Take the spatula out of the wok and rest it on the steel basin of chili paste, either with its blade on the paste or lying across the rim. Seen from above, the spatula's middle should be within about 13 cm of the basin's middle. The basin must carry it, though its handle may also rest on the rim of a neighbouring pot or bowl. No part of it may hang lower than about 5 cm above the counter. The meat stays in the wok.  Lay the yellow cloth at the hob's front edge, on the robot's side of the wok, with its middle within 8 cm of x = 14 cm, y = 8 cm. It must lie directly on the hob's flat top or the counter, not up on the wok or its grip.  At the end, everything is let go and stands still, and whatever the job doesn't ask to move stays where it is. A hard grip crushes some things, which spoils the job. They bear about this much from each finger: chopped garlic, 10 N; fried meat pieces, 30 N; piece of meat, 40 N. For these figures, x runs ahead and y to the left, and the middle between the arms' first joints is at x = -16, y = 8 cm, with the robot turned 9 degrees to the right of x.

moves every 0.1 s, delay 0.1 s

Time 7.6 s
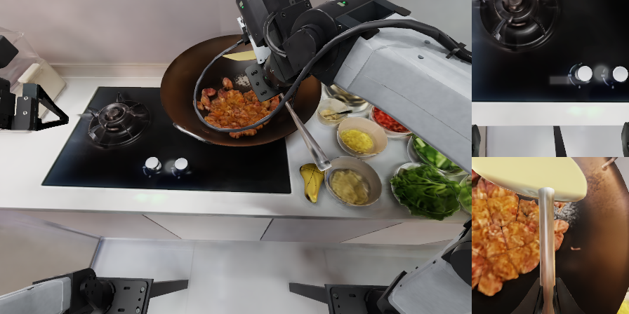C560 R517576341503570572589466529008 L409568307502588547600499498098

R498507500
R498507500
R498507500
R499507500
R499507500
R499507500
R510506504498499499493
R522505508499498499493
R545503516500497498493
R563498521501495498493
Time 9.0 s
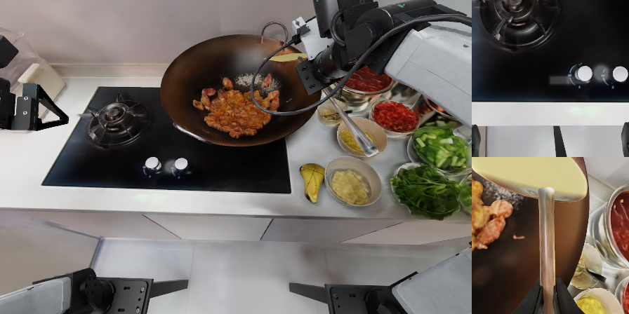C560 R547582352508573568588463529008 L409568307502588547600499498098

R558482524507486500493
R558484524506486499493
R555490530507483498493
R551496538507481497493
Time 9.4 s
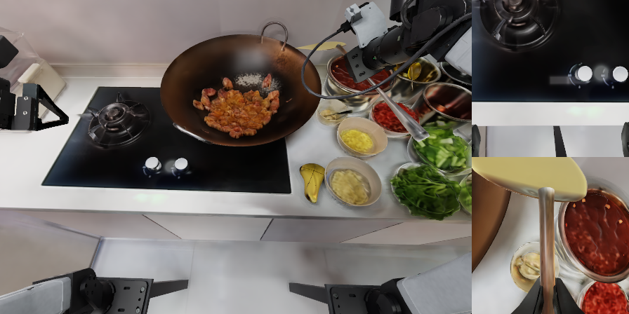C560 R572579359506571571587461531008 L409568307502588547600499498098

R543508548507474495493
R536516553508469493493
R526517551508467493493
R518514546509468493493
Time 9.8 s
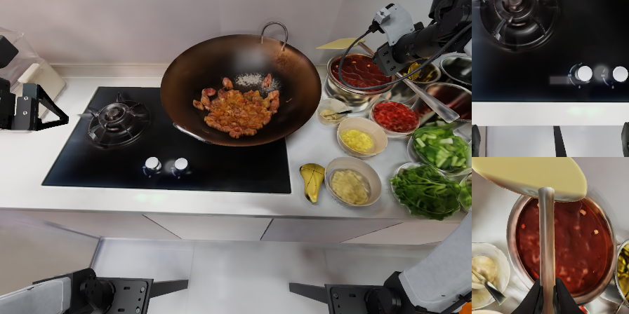C560 R592586373499570572579457543008 L409568307502588547600499498098

R506503533509473495493
R499496521508478496493
R491490509506484499493
R488488504504488500493
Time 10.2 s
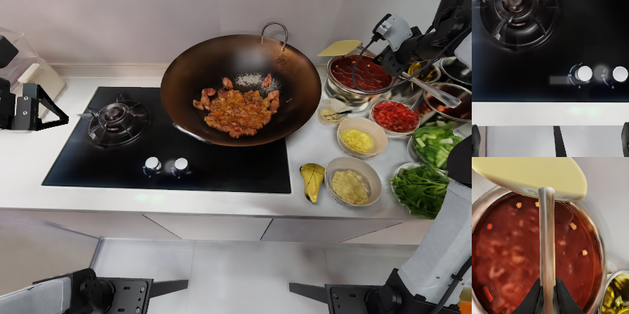C560 R600592384489566574566449555008 L409568307502588547600499498098

R488490501503491501493
R490493500502493502493
R491496500501494502493
R491496500501494503493
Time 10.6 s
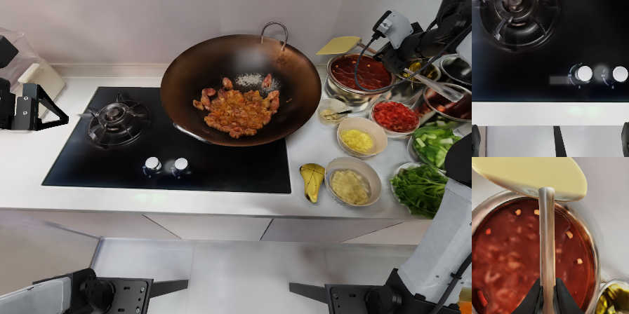C560 R599591384487565574564448557008 L409568307502588547600499498098

R493495500501495502493
R495496500501497502493
R497498499
hold
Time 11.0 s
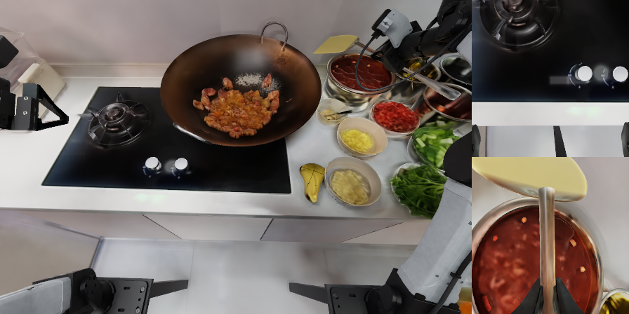C560 R597590384482565574562449559008 L409568307502588547600499498098

hold
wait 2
R502508505
R504516509
R507531516
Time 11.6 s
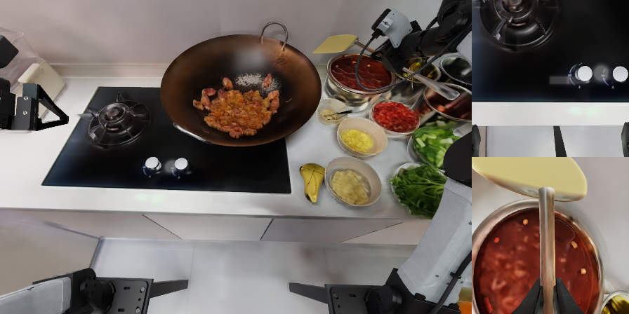C560 R597590385481564574562449560008 L409568307502588547600499498098

R508543521
R507545517
R505540511
R503526506
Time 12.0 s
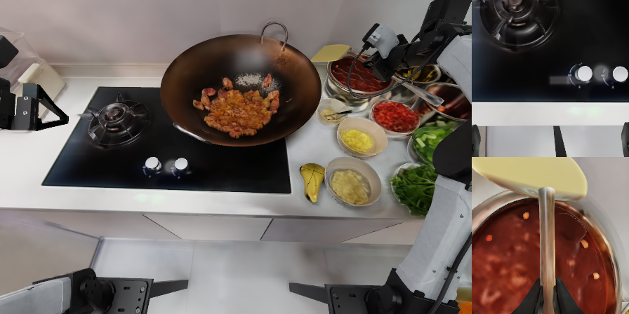C560 R598602389481566573562450561008 L409568307502588547600499498098

R504514506503500499493
R504505506504500499493
R503503505503500499493
R503504503
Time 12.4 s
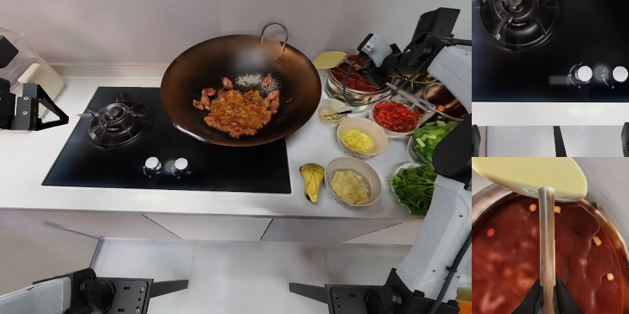C560 R598606390481565574562450560008 L409568307502588547600499498098

R503503502
R503504501
R502505501
R502505500
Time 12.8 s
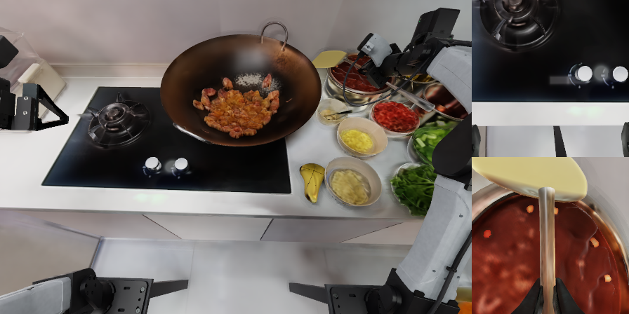C560 R598606390481564574562449560008 L409568307502588547600499498098

R502503500
R501502500
hold
hold
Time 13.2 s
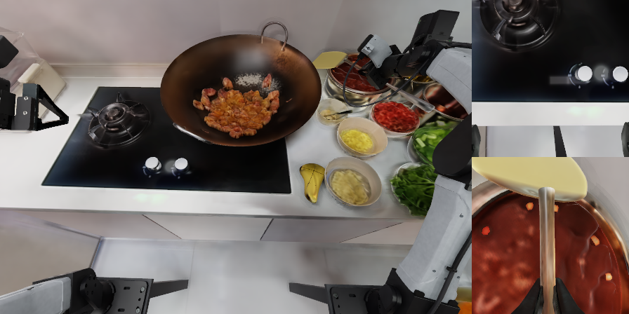C560 R599607390482564575562449559008 L409568307502588547600499498098

hold
hold
R500501500500500500530
R500501500500500500530
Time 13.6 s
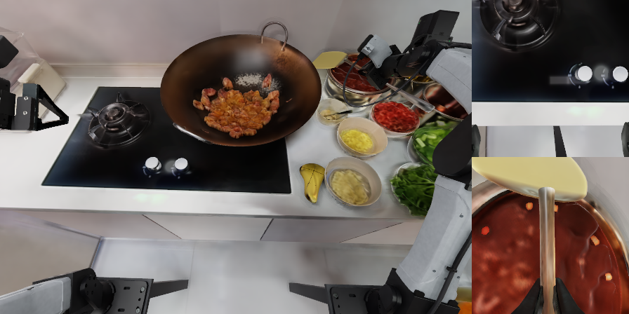C560 R599607390482564575562448559011 L409568307502588547600499498098

R500501500499500500523
R499503498
R499504497
R499504497
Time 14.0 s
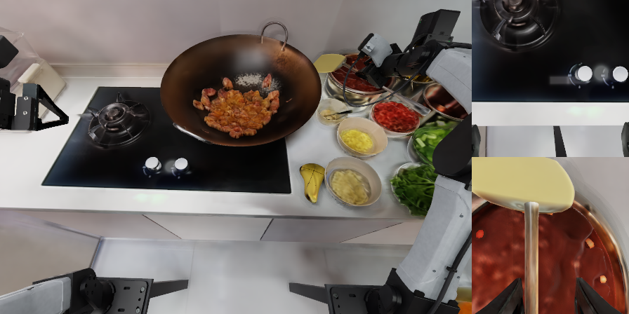C560 R599606391482563576561447559037 L409568307502588547600499498098

R500500496
R500495496
R500484494
R500474492
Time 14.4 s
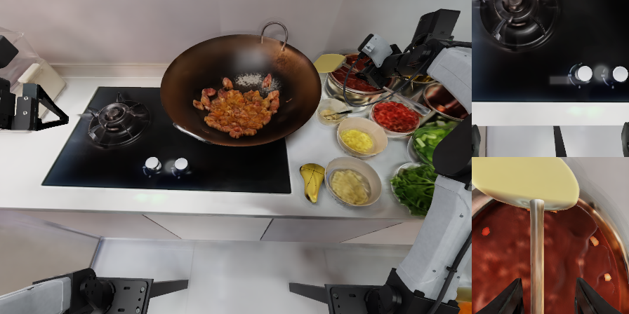C560 R599606390481564574562449560037 L409568307502588547600499498098

R500464489
R500456486
R497451475502504501500
R494446465502507502500
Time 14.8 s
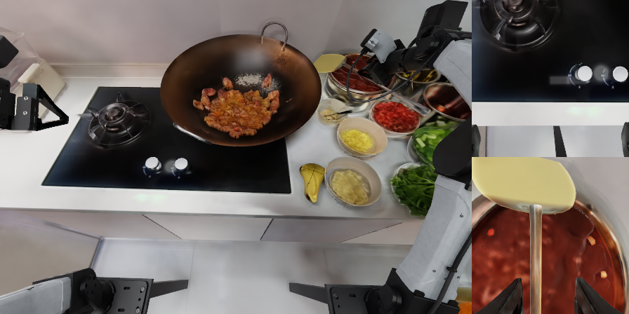C560 R598602388481566572562451561037 L409568307502588547600499498098

R489447452503512505500
R486453447504517506500
R485470443503522509500
R484481445504526510500
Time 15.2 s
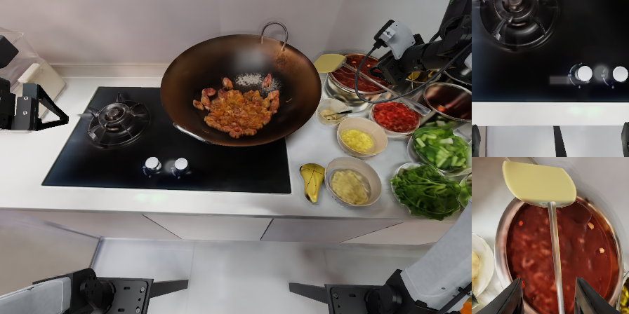C560 R595592372485567573570455555037 L409568307502588547600499498098

R485491446504530512500
R489496446505533513500
R491496447506535513500
R491496448506536514500
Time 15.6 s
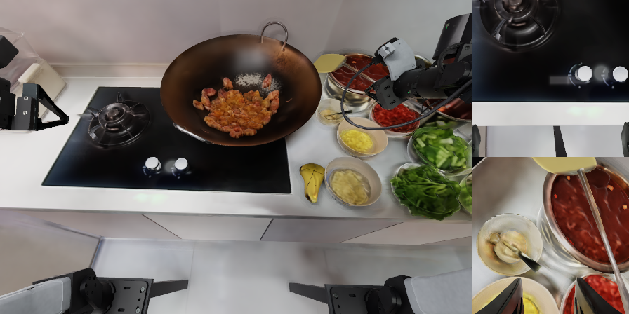C560 R588594352496568573586465538037 L409568307502588547600499498098

R487498448507535513500
R484501447506534513500
R477508443506532512500
R473511441505530510500
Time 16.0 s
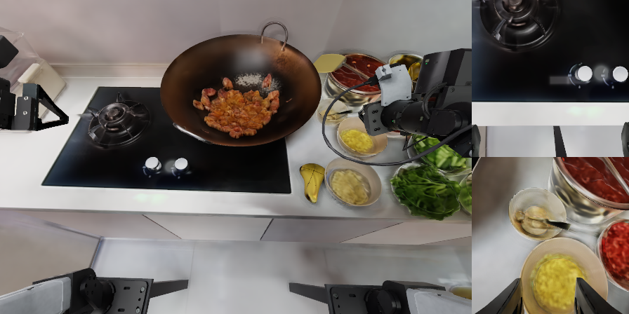C560 R579598334507568573596476513037 L409568307502588547600499498098

R468516439504528509500
R468518439504528509500
R469521438503529509500
R472524437502531508500
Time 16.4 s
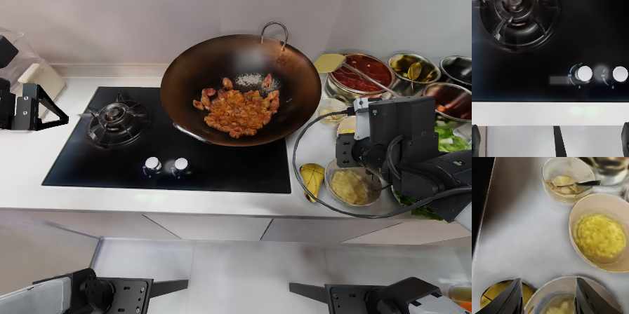C560 R561603315512568572599485497037 L409568307502588547600499498098

R475524437503532508500
R478524437503533507500
R485524443503532505500
R490519450505531504500
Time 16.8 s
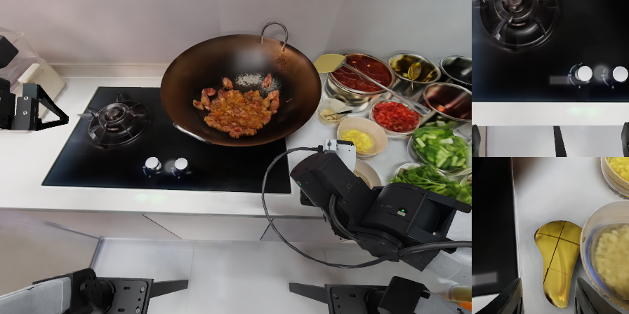C560 R544613295518573566598493481037 L409568307502588547600499498098

R497504467508526504500
R502496480510521504500
R510491492509516502500
R513490498508511499500
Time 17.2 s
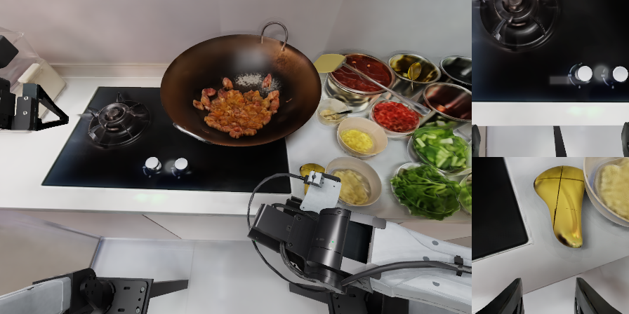C560 R537619283526575561593498463037 L409568307502588547600499498098

R511490501507506497500
R510490502506503496500
R509490503506502496500
R508490503506501495500
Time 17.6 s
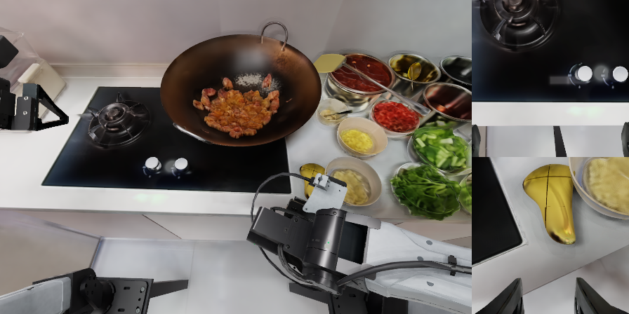C560 R539618282529574561590501456037 L409568307502588547600499498098

R507491503505500496500
R505493503504500497500
R503496502
R502498501
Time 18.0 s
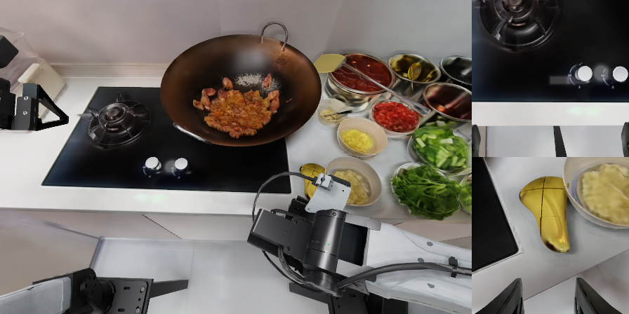C560 R540617283532571563590499456037 L409568307502588547600499498098

hold
hold
hold
hold
R493505509501498504539
